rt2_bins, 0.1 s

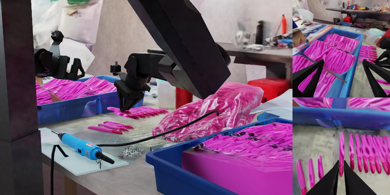R 487 53 40, 16 42 -89, 93 -36 0, 12. L 442 225 148, 93 -1 -36, -1 -100 0, 99. Camera -638 -529 342, 89 40 -21, 41 -91 0

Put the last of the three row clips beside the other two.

0 117 121 128 128 129 134 255 128 128 128 128 128 128 3
